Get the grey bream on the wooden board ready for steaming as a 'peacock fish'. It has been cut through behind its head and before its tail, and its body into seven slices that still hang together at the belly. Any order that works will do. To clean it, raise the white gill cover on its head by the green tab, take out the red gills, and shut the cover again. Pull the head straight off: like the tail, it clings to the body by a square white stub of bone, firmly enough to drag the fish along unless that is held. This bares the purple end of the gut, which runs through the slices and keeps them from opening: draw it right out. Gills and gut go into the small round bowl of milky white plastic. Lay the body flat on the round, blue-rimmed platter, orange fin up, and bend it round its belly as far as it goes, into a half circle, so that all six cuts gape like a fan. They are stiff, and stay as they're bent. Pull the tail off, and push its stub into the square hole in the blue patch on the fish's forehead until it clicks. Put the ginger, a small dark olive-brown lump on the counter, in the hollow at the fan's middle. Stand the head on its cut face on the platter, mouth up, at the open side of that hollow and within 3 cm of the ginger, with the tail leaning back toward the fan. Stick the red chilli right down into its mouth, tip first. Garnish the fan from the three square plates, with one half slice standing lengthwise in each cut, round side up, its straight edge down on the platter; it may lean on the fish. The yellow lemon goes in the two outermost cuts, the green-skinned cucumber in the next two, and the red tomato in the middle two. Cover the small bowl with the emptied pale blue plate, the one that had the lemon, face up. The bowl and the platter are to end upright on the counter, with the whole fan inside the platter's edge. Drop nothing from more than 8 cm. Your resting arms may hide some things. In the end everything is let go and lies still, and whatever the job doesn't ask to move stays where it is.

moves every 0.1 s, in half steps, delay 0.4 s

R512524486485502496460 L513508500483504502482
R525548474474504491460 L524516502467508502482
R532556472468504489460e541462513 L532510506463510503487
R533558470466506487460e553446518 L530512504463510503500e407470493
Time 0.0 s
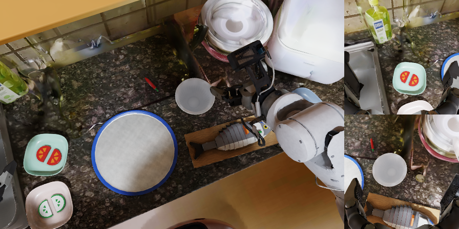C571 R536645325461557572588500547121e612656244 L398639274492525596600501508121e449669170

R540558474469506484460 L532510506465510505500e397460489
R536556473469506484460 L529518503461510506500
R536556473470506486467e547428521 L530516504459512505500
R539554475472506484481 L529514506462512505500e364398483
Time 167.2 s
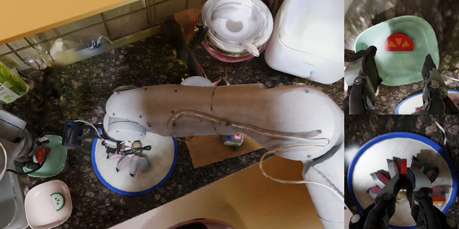C571 R453684292461592497500503600008e546590278 L400693287487599505537501593062e428574230

R499504494 L504502501
R500502497
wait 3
R500504497 L498506499
R500508500 L498510496
R500510500 L499512494
R500508503 L501512496
R499508502 L501514496
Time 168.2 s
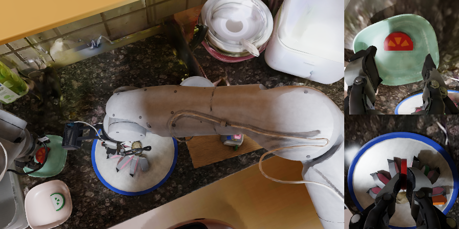C571 R453685291461592496499503600008e546591278 L400693287487599505537500593062e427575230

R500510503 L503514497
R500512500 L501514498
R502512501 L502512501
R502512501 L502512501
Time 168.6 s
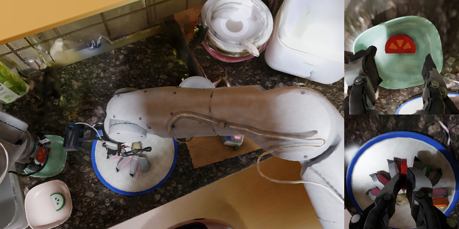C571 R453686291461592496499504600008e546591278 L400695286487599505537501593062e427576231

R503510503 L502510501
R504510501 L502510501
R506512502 L500510503
R507512501 L500510503
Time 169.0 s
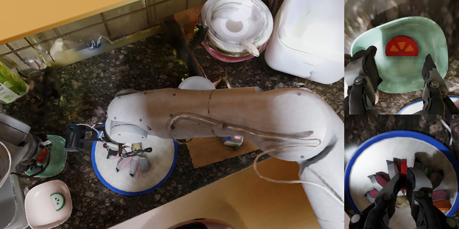C571 R453689291461592496499504600008e545593278 L400698286487599504537501593062e427578231

R507512501 L502510501
R507510501 L503510503
R507510501 L503508503
R506506499 L502504504
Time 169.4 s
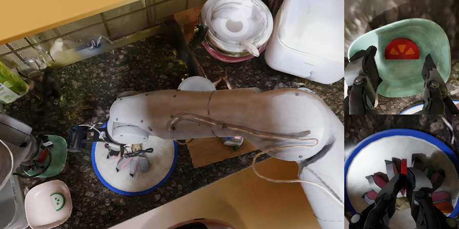C571 R454690291461592496499503600008e545594279 L400700286487599504537501593062e426579231

hold
hold
hold
hold
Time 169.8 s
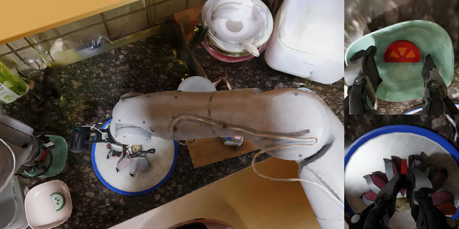C571 R455693291461592496499504600008e546594279 L400701286487599504537501593062e426580232

hold
hold
hold
hold
R499498502500500500514 L500500500500500500460
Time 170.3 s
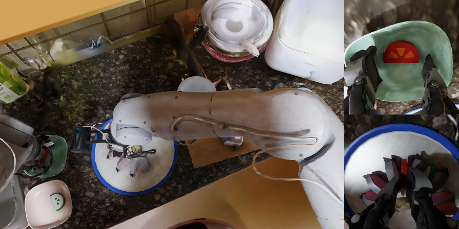C571 R455693291461592496499504600008e546594279 L400702286487599505537500593062e426581232

R499498502500500500514 L500500500500500500460
R500496500500500500512 L501500498500500500460
R500496500 L501500498500500500460
R499484502 L501482498500500500460
R499474502 L501464498500500500460
R499458502 L502450501502502501490
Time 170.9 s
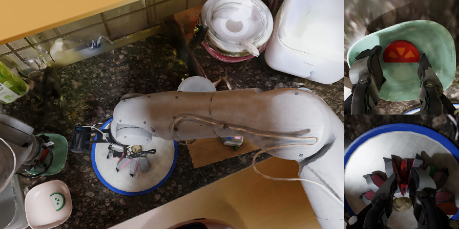C571 R455693291461592496499504600019e546594279 L400701286487599505537500593049e427580232

R502448501 L504446501503504500490
R499450504493508505500 L518454500505518497490
R501456506485516508500 L527460502511532493490
R505464507482520509500 L535468498512536492490e480462468
